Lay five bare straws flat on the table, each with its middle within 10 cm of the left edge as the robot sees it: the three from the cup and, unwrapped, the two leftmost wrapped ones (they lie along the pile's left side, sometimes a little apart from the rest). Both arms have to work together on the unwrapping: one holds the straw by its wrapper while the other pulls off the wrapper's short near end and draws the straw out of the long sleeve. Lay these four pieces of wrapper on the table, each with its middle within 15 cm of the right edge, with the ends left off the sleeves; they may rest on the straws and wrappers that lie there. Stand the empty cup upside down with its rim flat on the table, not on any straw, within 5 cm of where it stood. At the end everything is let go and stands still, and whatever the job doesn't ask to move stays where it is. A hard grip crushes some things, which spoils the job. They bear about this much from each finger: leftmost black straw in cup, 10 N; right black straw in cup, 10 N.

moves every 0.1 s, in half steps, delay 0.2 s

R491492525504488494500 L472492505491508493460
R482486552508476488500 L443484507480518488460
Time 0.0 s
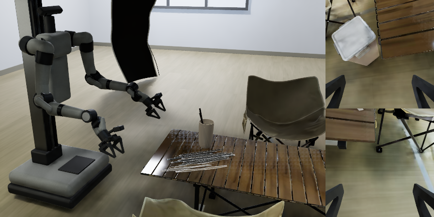C520 R446706634563568461466478408089e340651685 L500701761575564483462521410089e385650798

R479498545508480493500 L446504515487514494460
R474506549508480493500 L440516522490512495479
R477492561510474487500 L435492509480518488495
R483494545507480491500 L453488506486514491500
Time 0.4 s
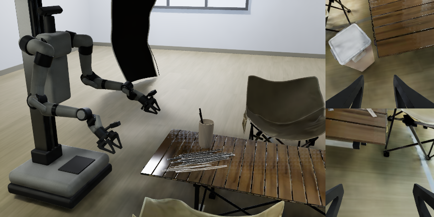C520 R444703640571564470476482405089e333652684 L493698762577556471456516412037e377652804

R478500543508480493500 L446504515489514494500
R478488558510474487500 L434492507481520490500
R481492544507482491500 L450494509486514492500
R476498537506482493500 L446502510487514494500
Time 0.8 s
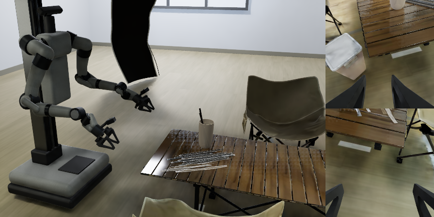C520 R441700650579559486491488401089e323652683 L483693762578545456447510416034e365653811

R476488553510474487500 L435486504479520489500
R480490538507482491500 L451492511486514492500
R477498541508482493500 L444504511487514494500
R476484554509476486500 L434488507480520488500
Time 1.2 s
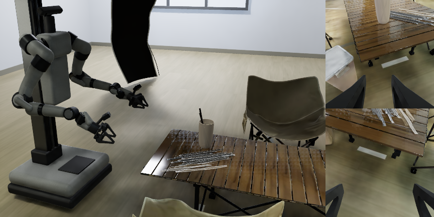C520 R437697660584554502507493400089e314651682 L472691766576533444439506421034e354652817

R480490538507482491500 L451492511488512492500
R477496539506482493500 L445500509487514494500
R477484552508474488500 L436482506480520488500
R481488540507482491500 L453490512486514492500
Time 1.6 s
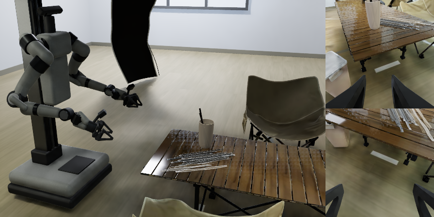C520 R434694668587547516520496402089e308649682 L462687766571519432431502428034e345650820

R477494541507482491500 L447504512488512496500
R476482553509476486500 L435490509481518490500
R481488540507482491500 L450492509486514492500
R481492533506484493500 L468508512495506498500
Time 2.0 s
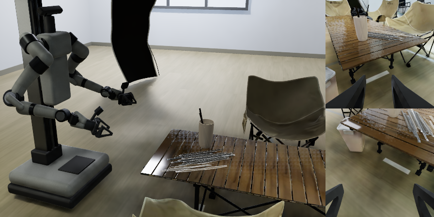C520 R430691678587538533536498407089e304648681 L452682767563504423423501437034e340649821

R483484539507480491500 L478498504494506496500
R481486540507480491500 L483496505494506496500
R487494522504490494500 L489500504
R490496519505492496500 L493502505
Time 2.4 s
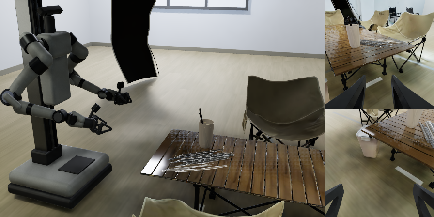C520 R427688686583532545548499412089e302646681 L447682769560499420420500440034e338648821

R489496521507490495500 L494502502
R489494521504490494500 L494502502
R490498519505492496500 L496502501
R488502518506492498500 L494502502
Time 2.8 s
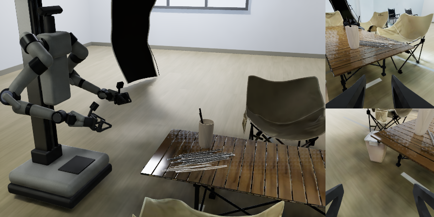C520 R426686689582528550553498415089e301646681 L447683769560499420420500440034e338648821

R490500517506494498500 L496502501e503494512
R490500517504494499500 L496502501e504494511
R490500519504492499500 L497502503
R492500514504494499500 L496502501
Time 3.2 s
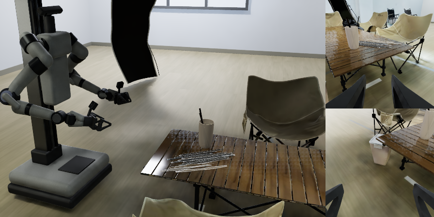C520 R424685691580526553556498417089e300646680 L447682769560499420420501440034e338647822

R496500506
L497504503
R497502503 L497504503
R497502503
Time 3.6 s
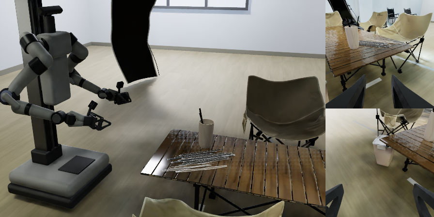C520 R424685693579525556558498419089e300645680 L447682769559499420420501441034e338647823

R499502503
hold
L498504501
hold
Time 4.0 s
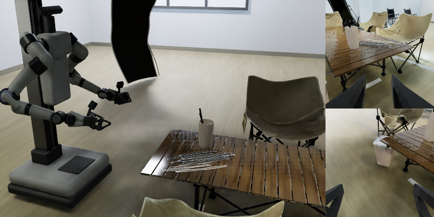C520 R424685693579525556558499419089e300645680 L446682769560499420420501440034e338647823

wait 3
B505501501
B510501501
B515502501
B518502500
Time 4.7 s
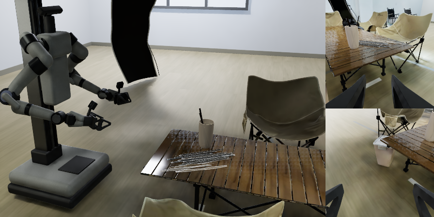C520 R424685693579525557558499419089e301645680 L447683769560499420420500440034e339647822

B519503500
B519503500
B519503500
B519503500
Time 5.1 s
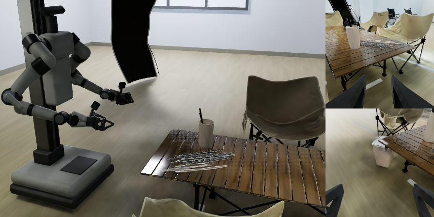C520 R429685692579525557559499419089e305645679 L451683768560499420420500440034e343647821

B519503500
B519503500
B519503500
B519503500
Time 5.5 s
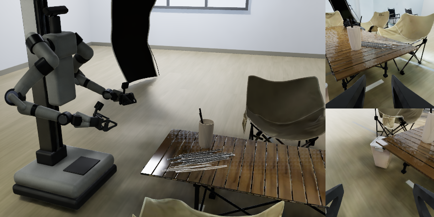C520 R433685691579525557559499419089e309645678 L456683767560499420420500440034e347647820

B519503500
B519503500
B519503500
B519503500
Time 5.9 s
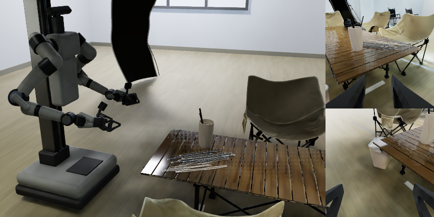C520 R438685689579525557559499419089e315645676 L461683766560499420420500440034e353647818

B519503500
B519503500
B519503500
B519503500
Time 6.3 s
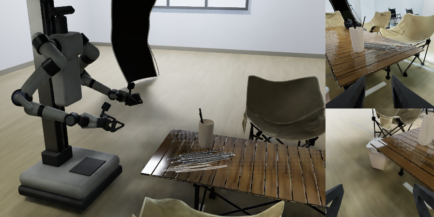C520 R443685688579525557559499419089e319645675 L465683764560499420420500440034e357647817

B519503500
B519503500
B519503500
B519503500
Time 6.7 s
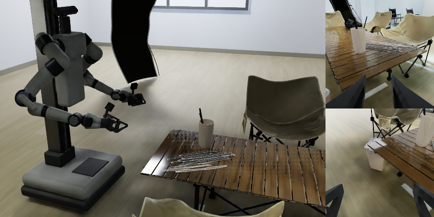C520 R448685687579525557559499419089e325645673 L471683763560499420420500440034e363647816

B519503500
B519503500
B519503500
B519503500
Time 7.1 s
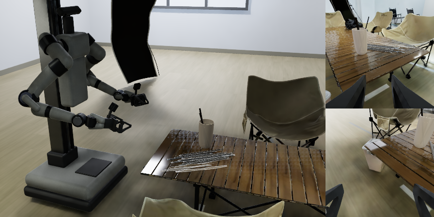C520 R453685685579525557559499419089e330645672 L476683762560499420420500440034e367647815

B519503500
B519503500
B519503500
B519503500
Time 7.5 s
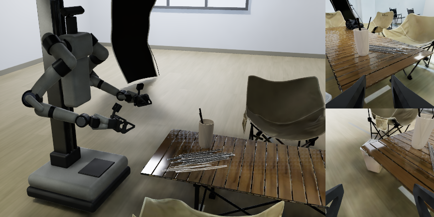C520 R458685684579525557559499419089e335645671 L481683760560499420420500440034e372647813

B519503500
B519503500
B519503500
B520503500
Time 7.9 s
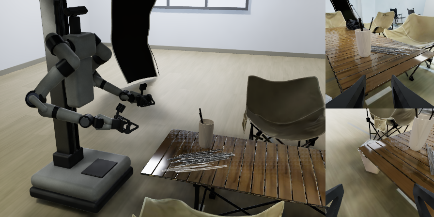C520 R462685683579525557559499419089e339645670 L485683759560499420420500440034e377647812

B520503500
B520503500
B519503500
B519503500
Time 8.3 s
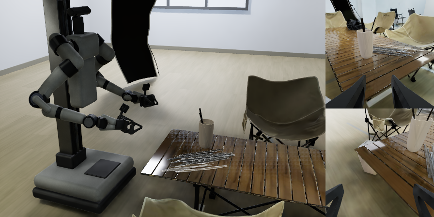C520 R467685681579525557559499419089e344645668 L490683758560499420420500440034e382647811

B519503500
B519503500
B519503500
B519503500
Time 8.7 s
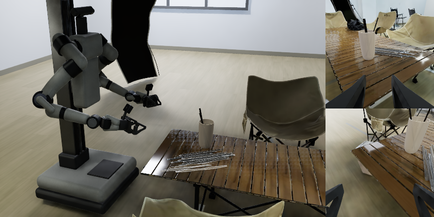C520 R472685680579525557559499419089e349645667 L495683756560499420420500440034e387647809

B519503500
B519503500
B519503500
B519503500
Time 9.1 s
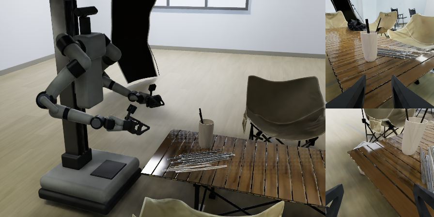C520 R477685679579525557559499419089e354645666 L500683755560499420420500440034e391647808

B519503500
B519503500
B519503500
B519503500
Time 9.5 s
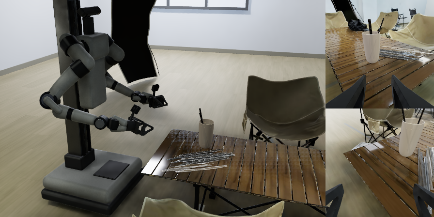C520 R482685677579525557559499419089e359645664 L505683754560499420420500440034e396647807

B519503500
B519503501
B519503500
B519503500
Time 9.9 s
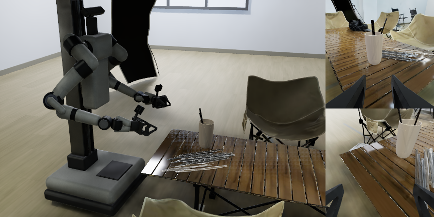C520 R487685676579525557559499419089e363645663 L510683752560499420420500440034e401647805

B519503500
B519503500
B519503500
B519503500
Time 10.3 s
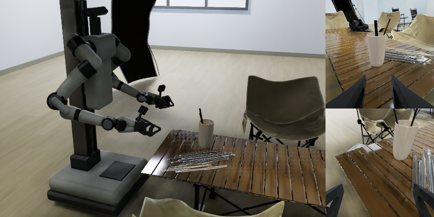C520 R492685675579525557559499419089e369645661 L515683751560499420420500440034e407647804

B519503500
B519503500
B519503500
B519503500
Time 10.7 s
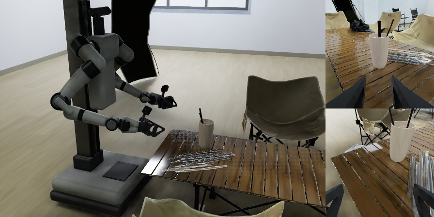C520 R497685673579525557559499419089e373645660 L519683750560499420420500440034e411647803

B519503500
B519503500
B519503500
B519503500
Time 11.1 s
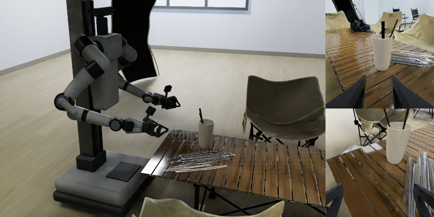C520 R502685672579525557559499419089e379645659 L525683748560499420420500440034e417647801

B519503500
B520503500
B520503500
B520503500
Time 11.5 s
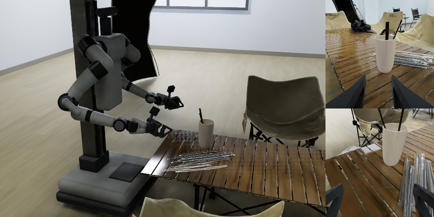C520 R507685671579525557559499419089e384645657 L530683747560499420420500440034e421647800

B519503500
B519503500
B519503500
B519503500
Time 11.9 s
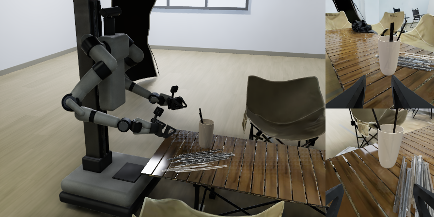C520 R511685669579525557559499419089e388645656 L534683746560499420420500440034e426647799

B519503500
B519503500
B519503500
B519503500
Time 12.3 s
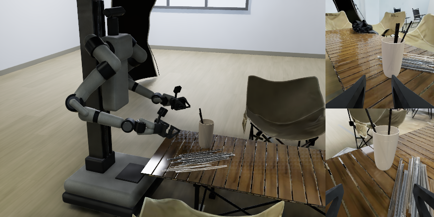C520 R517685668579525557559499419089e394645655 L540683744560499420420500440034e431647797

B519503500
B519503500
B519503500
B519503500
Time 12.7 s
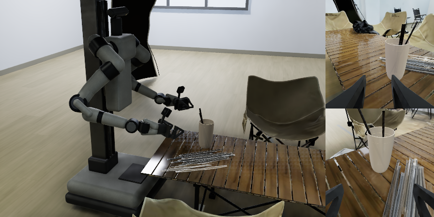C520 R522685667579525557559499419089e398645653 L545683743560499420420500440034e436647796

B519503500
B519503500
B519503500
B519503500
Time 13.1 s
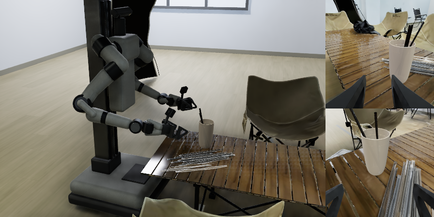C520 R526685665579525557559499419089e403645652 L549683742560499420420500440034e441647795

B519503500
B519503500
B519503500
B519503500
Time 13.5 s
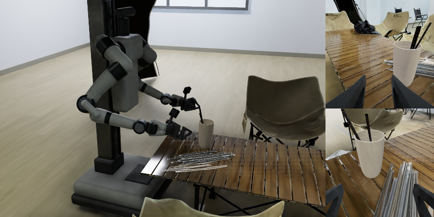C520 R532685664579525557559499419089e408645651 L554683740560499420420500440034e446647793

B519502500
B519502500
B514502500
B509502500
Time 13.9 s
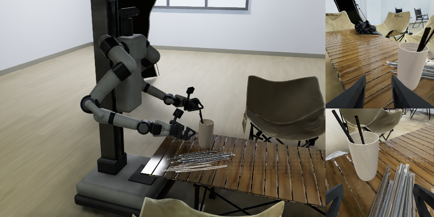C520 R536685663579525557559499419089e413645650 L559683739560499420420500440034e450647792

B505502500
hold
hold
hold
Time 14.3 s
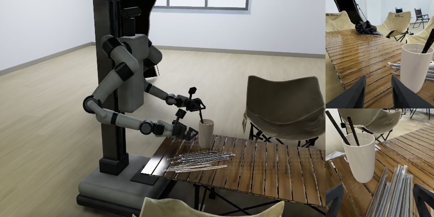C520 R538685662579525557559499419089e415645649 L561683738560499420420500440034e453647791

hold
L487496473492498497500
L476494445484496491500
L471496432479494491500
L474496439482492492500
L478490440481492490500
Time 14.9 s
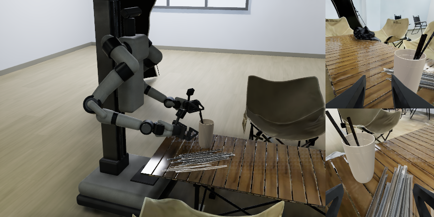C520 R539685662579525557559499419089e415645649 L556682729560489421420497439034e451649787

L480492443481494490500e504516466
L489498466489496494500e510508487
L494496474493496494500
L494494472493496494500
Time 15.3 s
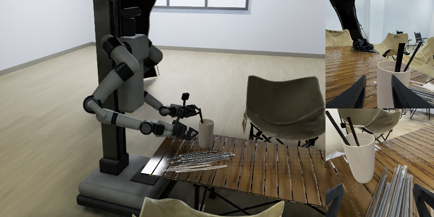C520 R539685662579525557559499419089e415645649 L551681718562476425422493437034e450652779

L489496468492498497500
L492498473492498497500e512506491
L496498480494496496500e516504498
L497498482
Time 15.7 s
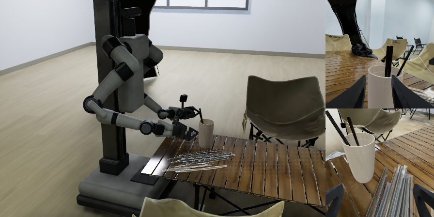C520 R539685662579525557559499419089e415645649 L550680714564471429424492435034e451653777

L495498487497500497500
L495498487
L495500483497500497500
L496498484497498497500e515502500
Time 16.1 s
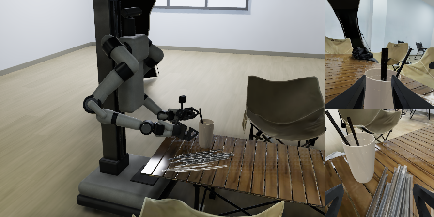C520 R539685662579525557559499419089e415645649 L548680711564468430424492435034e453654776

L497498488e516500507
L500498494
hold
hold
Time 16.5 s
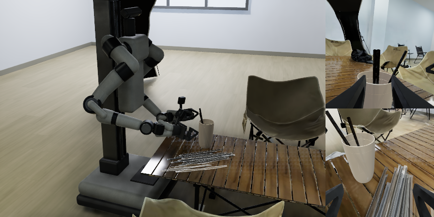C520 R539685662579525557559499419089e415645649 L548680708564465431425490435034e454654775

hold
L516492487503500497500
L532482472505498496500
L537478468503498497489
L530478473499498496489
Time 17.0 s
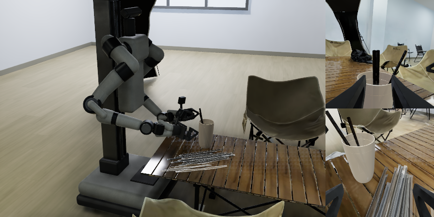C520 R539685662579525557559499419089e415645649 L550679706563467430424493435034e456655775

L521484481499500498494e523504498
L515488483e520502503
L506496487500502500487
L502500495500500500487
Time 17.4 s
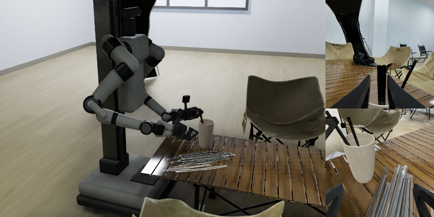C520 R539685662579525557559499419089e415645649 L555675703564465432426494433022e459656773

L499502496501500502494
L499502496
L499502496
L498502494
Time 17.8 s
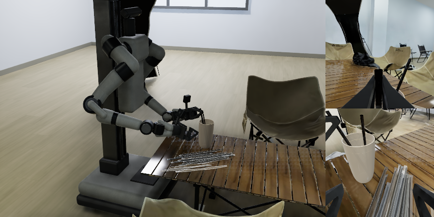C520 R539685662579525557559499419089e415645649 L556675703564465432426495433008e460656773

L493474505
L488444513
L486426518499506498500
L489432521501508502500
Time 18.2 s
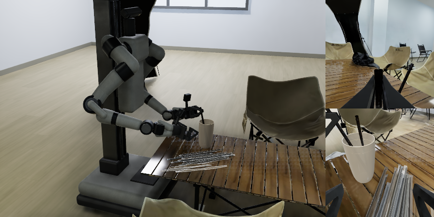C520 R539685662579525557559499419089e415645649 L555668703563464431425495434009e459654777

L499422520501518502500e527464586
L503414514499526503500e553456597
L513412510502534499500
L514400508501540497500
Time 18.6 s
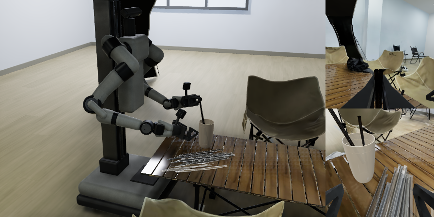C520 R539685662579525557559499419089e415645649 L554655706558465426420493441009e459649788

L512402504502542499500
L510404503500542500500
L502444499500526500500e555452541
L497484497502510499500e527476519
